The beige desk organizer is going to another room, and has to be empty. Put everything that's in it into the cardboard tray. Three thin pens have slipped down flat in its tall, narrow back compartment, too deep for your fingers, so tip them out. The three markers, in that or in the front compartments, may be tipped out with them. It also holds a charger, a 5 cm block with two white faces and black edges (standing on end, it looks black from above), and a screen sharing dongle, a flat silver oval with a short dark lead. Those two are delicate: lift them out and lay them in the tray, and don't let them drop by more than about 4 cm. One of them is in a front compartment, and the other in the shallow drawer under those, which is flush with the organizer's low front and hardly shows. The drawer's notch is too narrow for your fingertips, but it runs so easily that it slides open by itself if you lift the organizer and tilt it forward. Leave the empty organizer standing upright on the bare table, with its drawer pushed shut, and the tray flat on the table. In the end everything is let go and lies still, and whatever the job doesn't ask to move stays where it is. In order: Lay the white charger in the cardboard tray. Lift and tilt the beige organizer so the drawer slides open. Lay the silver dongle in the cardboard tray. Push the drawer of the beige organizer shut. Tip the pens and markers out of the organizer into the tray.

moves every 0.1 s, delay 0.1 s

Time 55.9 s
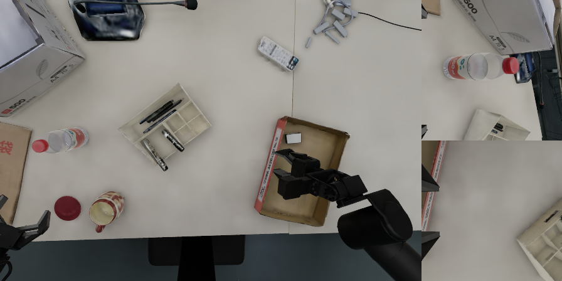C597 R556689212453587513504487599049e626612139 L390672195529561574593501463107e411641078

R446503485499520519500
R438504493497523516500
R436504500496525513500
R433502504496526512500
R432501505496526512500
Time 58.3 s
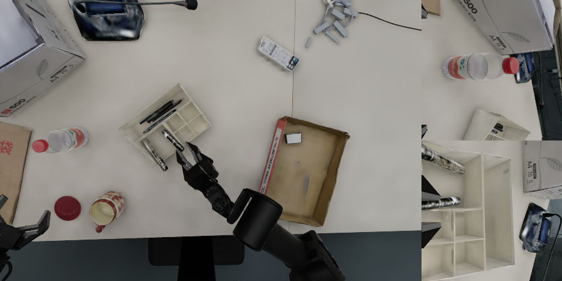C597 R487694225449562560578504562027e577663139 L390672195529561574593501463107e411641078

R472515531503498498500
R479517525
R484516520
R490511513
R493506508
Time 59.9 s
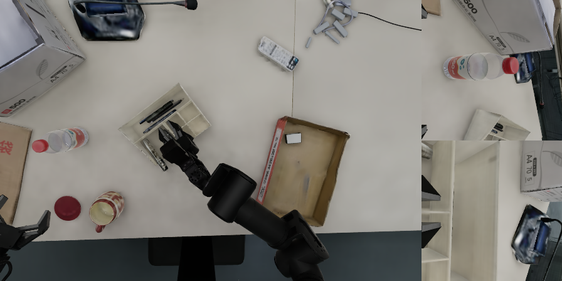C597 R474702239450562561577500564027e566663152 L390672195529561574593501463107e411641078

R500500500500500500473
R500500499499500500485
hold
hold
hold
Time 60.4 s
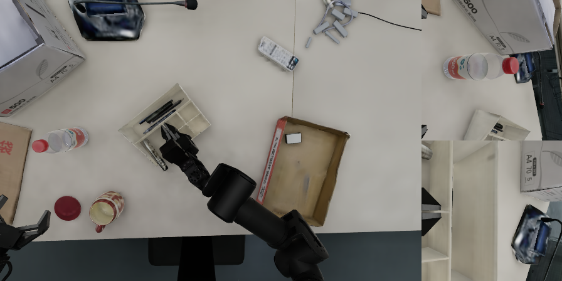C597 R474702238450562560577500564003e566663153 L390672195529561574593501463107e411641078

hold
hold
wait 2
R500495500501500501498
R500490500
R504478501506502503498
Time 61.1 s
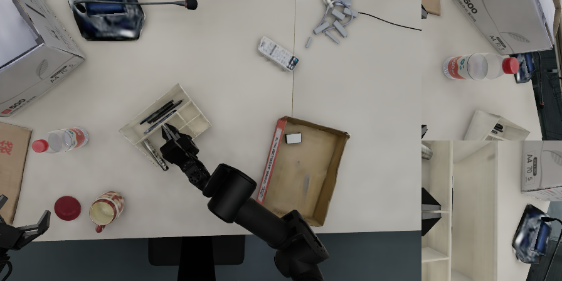C597 R475702238450562560577500564003e567663152 L390672195529561574593501463107e411641078

R507468503510505506498
R515472502513508508498
R520477501515510509498e520502473
R524482499515512508498
R522481498515511508498
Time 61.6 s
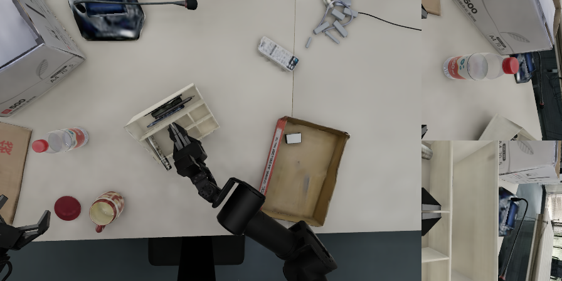C597 R483689240455542579586496552003e573664143 L390672195529561574593501463107e411641078

R520482498514510509498
R520483499514510508498
R514490499509507505498
R508493499505504504498
R504494500504502503498
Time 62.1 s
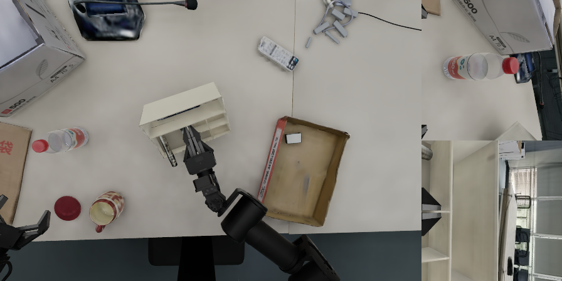C597 R493682240465519592593497536003e577664132 L390672195529561574593501463107e411641078

R501495500
R499496500
R499495501
R499495501
R498495500
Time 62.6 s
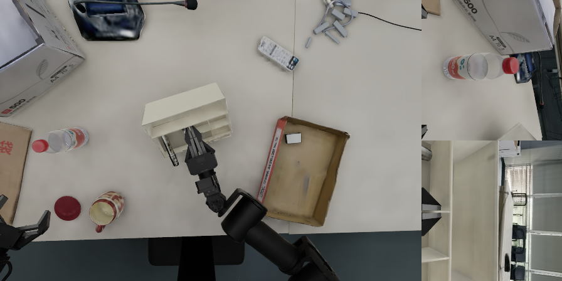C597 R494682240466517593594497534003e577665131 L390672195529561574593501463107e411641078

R499496500
R499497500
R499498500
hold
hold
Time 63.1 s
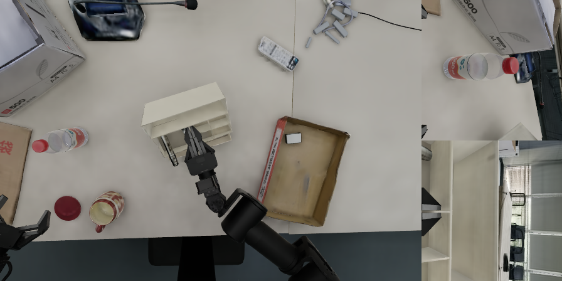C597 R493681240466516593594498534003e577665131 L390672195529561574593501463107e411641078

hold
hold
hold
hold
hold
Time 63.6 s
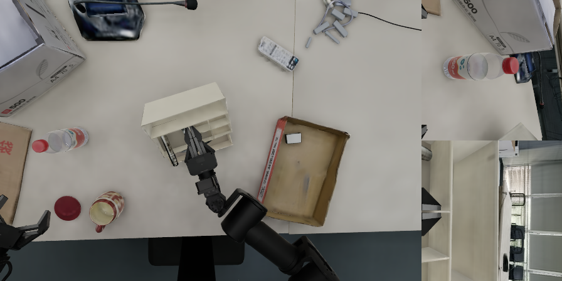C597 R493681240466516593594498534003e577665131 L390672195529561574593501463107e411641078

hold
hold
hold
hold
R503503500497502499498
R507506501494503499498
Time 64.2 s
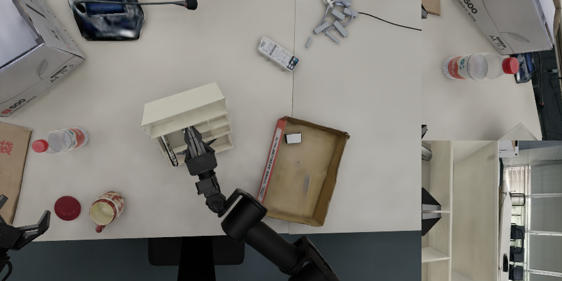C597 R493681240467516593594498534003e576665131 L390672195529561574593501463107e411641078

R515513501488507498498
R522519501483510497498
R524520500481511497498
R526519501480512496498
R523521501481511497498
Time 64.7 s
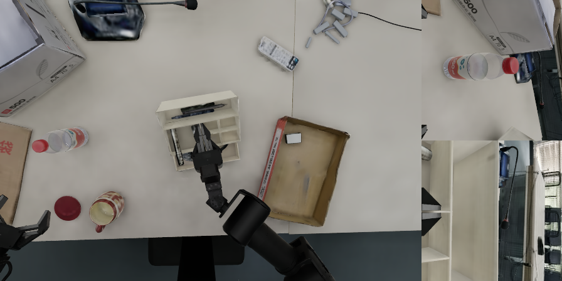C597 R502690240482543589598500520003e573665131 L390672195529561574593501463107e411641078

R521522503483510498498
R513522503489506498498
R506519502495502499498e503499508
R502516499497500499498e509498508
R502511500
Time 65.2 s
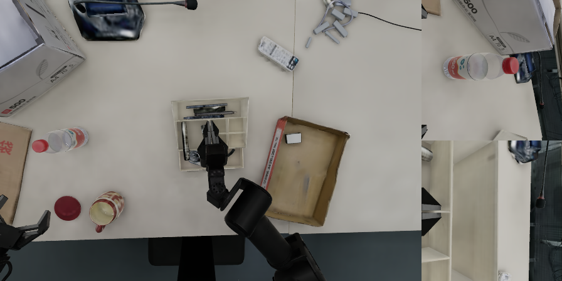C597 R509700241493561579600500509003e567667133 L390672195529561574593501463107e411641078

R501506500
R501504499
R501502499
R501502499
R502502499
R501502499
hold
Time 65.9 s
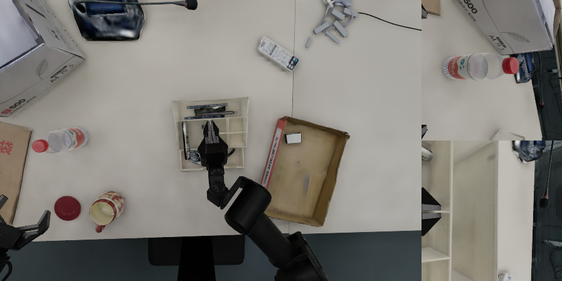C597 R509702241493561579600500509003e569666134 L390672195529561574593501463107e411641078

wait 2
R500500500499500500538
R500500500499500500538
R501493496500500500528
R501488491500500500509e509498500
R502475482500499500500e513497496
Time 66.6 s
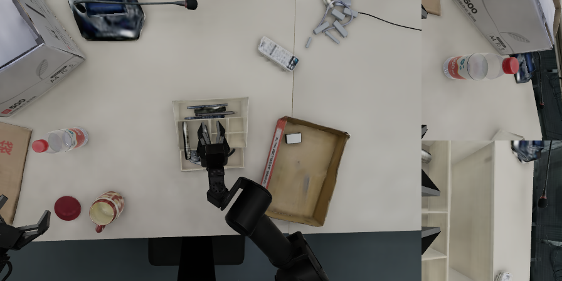C597 R509699240494561579600500509038e570666135 L390672195529561574593501463107e411641078

R502463475500497499500
R503471475499486496500
R506485477499475493500
R511496486500472491500
R510503491500471491500
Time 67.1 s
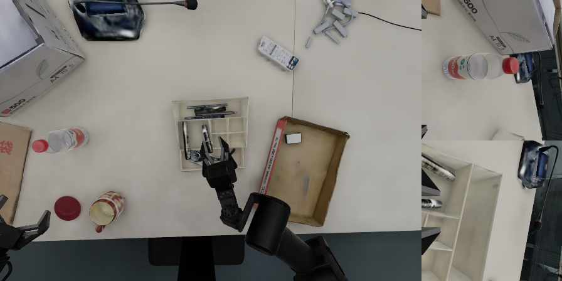C597 R510688228478564574594494534039e584661136 L390672195529561574593501463107e411641078

R509507491500471490500
R510507491500472489500
R509507489498472488500
R510505490497472487500
R510504490495473486500
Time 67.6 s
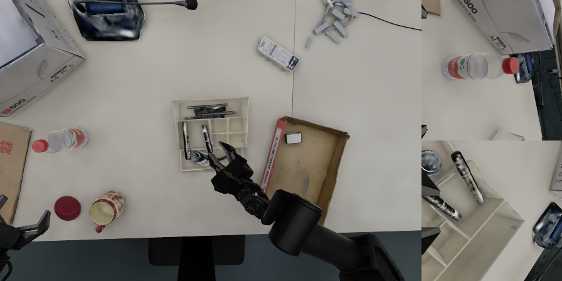C597 R513692222454572552561482578039e605644148 L390672195529561574593501463107e411641078

R511504490494474485500e509472530
R511503490493475484500e503474532
R511502489492476483500
R511501491492477483500
R512501492492479483500
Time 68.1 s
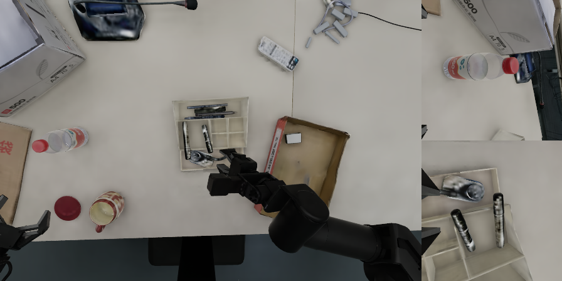C597 R518694214459589518512485598039e608630165 L390672195529561574593501463107e411641078

R508501494495485488500
R506500497497490492500
R503501498498495496500
hold
hold
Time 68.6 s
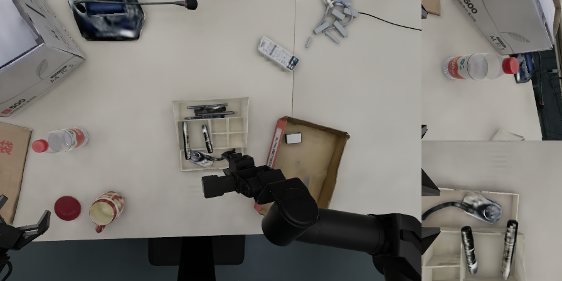C597 R521695211471596504490493599039e605621175 L390672195529561574593501463107e411641078

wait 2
R499507500500498498500
R498513500500496496500
R496527498499493493500
R494538498499490490500
R494539497499494493500
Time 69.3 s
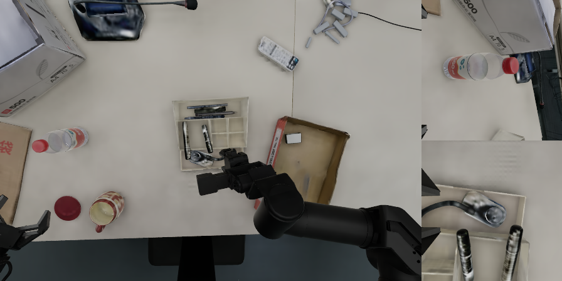C597 R519703212478598502481494598039e601622179 L390672195529561574593501463107e411641078

R495535499
R497528498
R497522496
R498514498
R499510497e498509495
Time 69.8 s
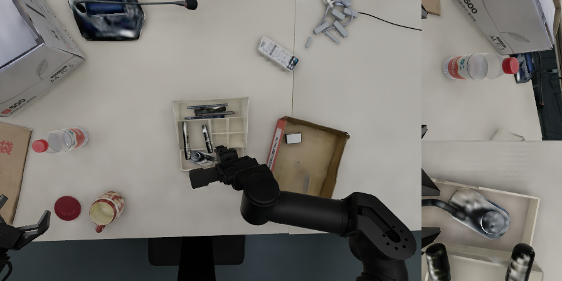C597 R517716212482598502478495597039e594627181 L390672195529561574593501463107e411641078

R500506498e500507496
R499503497
hold
hold
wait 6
R500500500500500500475
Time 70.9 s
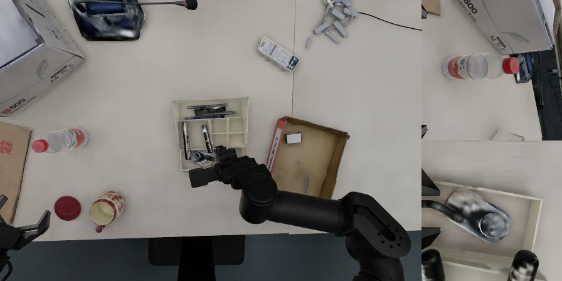C597 R517718211482598501478495597039e594629180 L390672195529561574593501463107e411641078

R500500500500500500475
R500500500500500500483
R500500499500499500489
R500500499500500500489
R501500500500500500489
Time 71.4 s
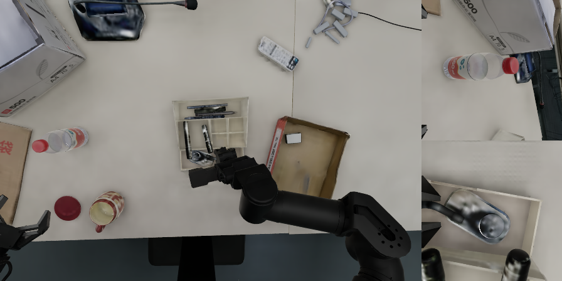C597 R517718211482598501478495597026e594629180 L390672195529561574593501463107e411641078

R501500500
hold
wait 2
R500496500
R500491501
R500478503
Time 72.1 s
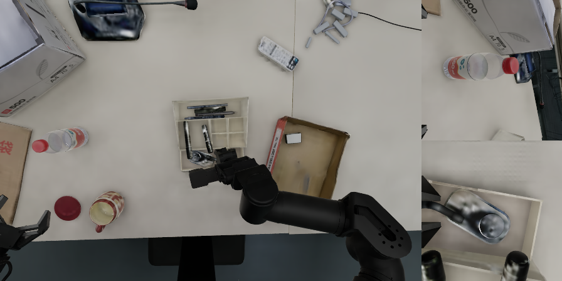C597 R517718211482598501478495597026e595629180 L390672195529561574593501463107e411641078

R500468505
R516468501
R534473496
R544478492
R544478491
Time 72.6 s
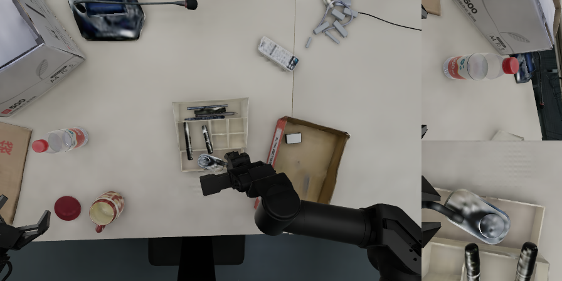C597 R527705209482598500478496597026e604621176 L390672195529561574593501463107e411641078

R542474492
R540470493e532478463
R546475501500500503490e531478456
R553483505498500506490
R563491511497501504490
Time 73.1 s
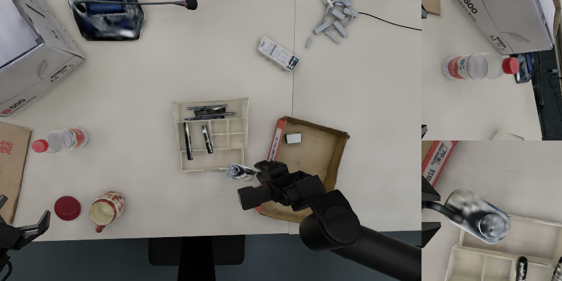C597 R549693205479598499476496597026e621609158 L390672195529561574593501463107e411641078

R565494514497501503490
R566495515499500500490
R567496514501499497490
R564503511501499495490
R562508510502499493490
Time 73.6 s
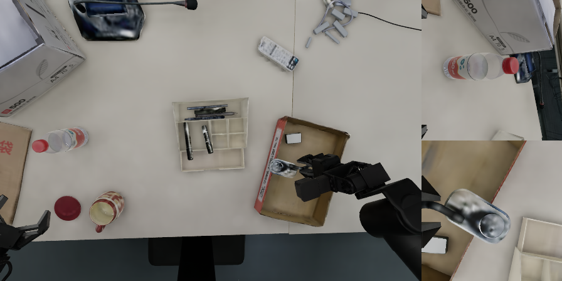C597 R582692210478597494474500597026e628601144 L390672195529561574593501463107e411641078

R541525507501499495490
R523540503
R507547499
R503546498e493525512
R499535498e493522508
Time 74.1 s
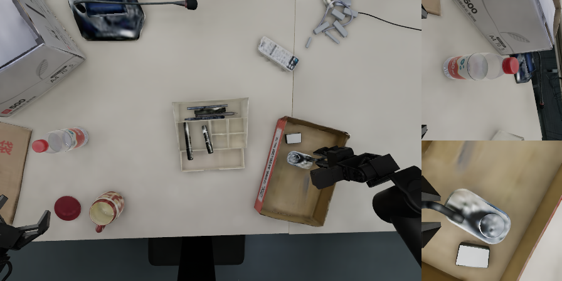C597 R597708213483598496473499596026e626604146 L390672195529561574593501463107e411641078

R498526498
R499514501
R499508501
R500504501
hold
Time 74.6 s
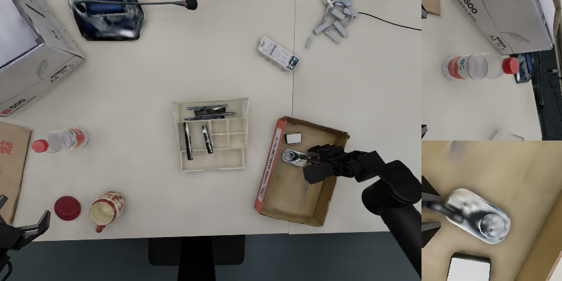C597 R597717212483598495473500596026e624611149 L390672195529561574593501463107e411641078

hold
hold
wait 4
R500499501500499500517
R500499500500499500517
R500492500500500499513
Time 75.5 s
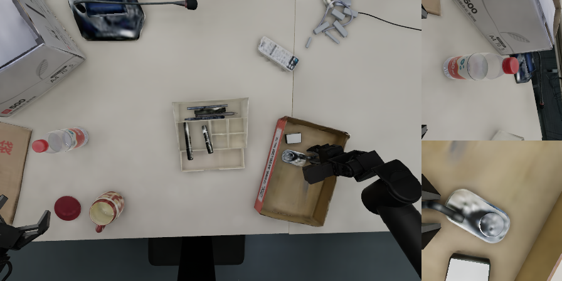C597 R597718212483598495472500596034e624611149 L390672195529561574593501463107e411641078

R500485500
R500470502
R500458502
R488453502502504505500
R475454499502508509500
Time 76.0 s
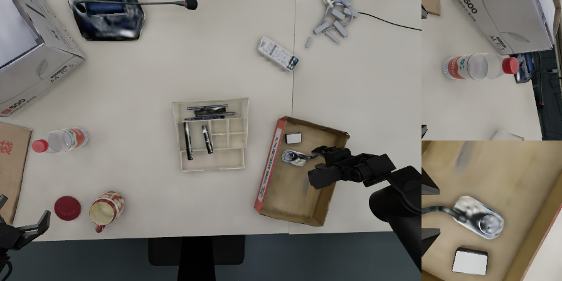C597 R596705211482598495474501596042e627605145 L390672195529561574593501463107e411641078

R457472494501513513500
R443488492501517517500
R439499485501518518500
R441502482500519518500
R442508478500519516500
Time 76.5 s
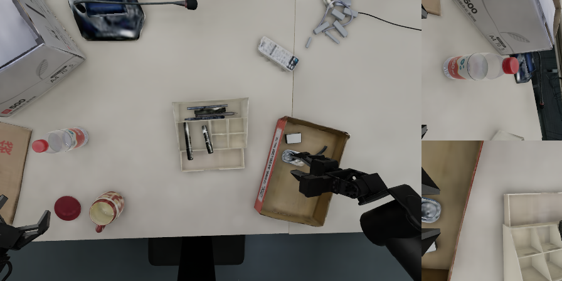C597 R570694209455589508505493600042e628601139 L390672195529561574593501463107e411641078

R443513476500519515500
R445519471500519513500
R447523469500519511500
R448526465500518510500
R449528464500518510500e490541498
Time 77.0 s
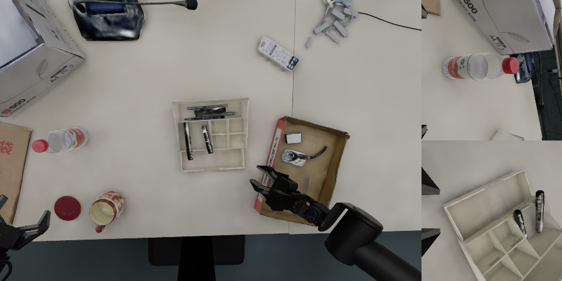C597 R542702200443575533544494590042e627608139 L390672195529561574593501463107e411641078

R455530472499516509500e486547497
R460531482499515508500
R477524503499508504500
R491516519
R500506532
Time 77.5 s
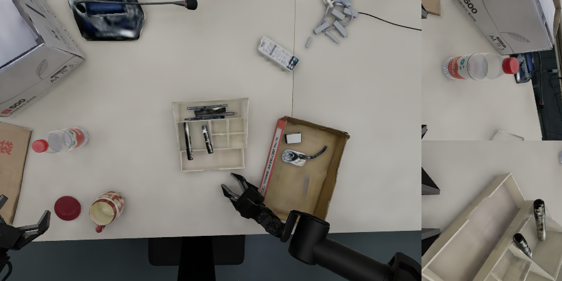C597 R525715193444569546563500578042e620626141 L390672195529561574593501463107e411641078

R499500534
R499498534
R499498533
R499498527
R499498522e494507504
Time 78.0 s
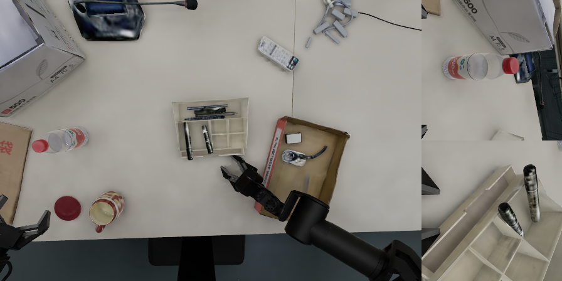C597 R524717208444569546563500578042e617630146 L390672195529561574593501463107e411641078

R499498515e496506501
R500499510
R500501504
hold
hold
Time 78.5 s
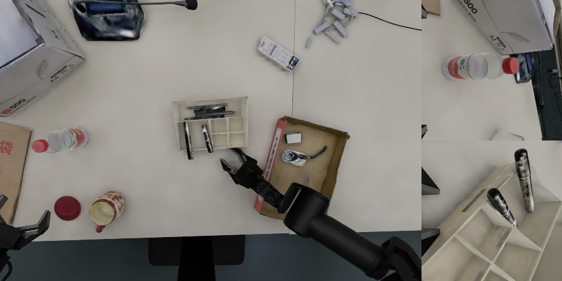C597 R524716214444569546563500577042e616632147 L390672195529561574593501463107e411641078

hold
R501493498500500500494
R501488494500500500494
R501475487
R501464480
R494455484500494506500
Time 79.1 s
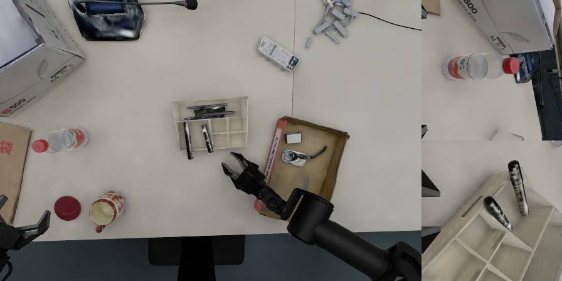C597 R524709210444569546564500577037e618628146 L390672195529561574593501463107e411641078

R488450490499488511500
R487462521501482508500
R484476546503476504500
R485483562505476501500e476523537
R486487565506477500500e468525542
